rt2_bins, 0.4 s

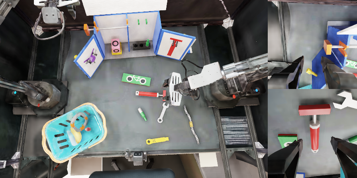R -15 -138 74, 5 34 -94, -99 14 0, 46. L 275 264 293, 0 -1 -100, 4 -100 1, 32. Camera -182 14 814, 25 -1 -97, -5 -100 -1

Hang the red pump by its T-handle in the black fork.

0 129 141 113 128 128 128 69 128 128 128 128 128 128 126
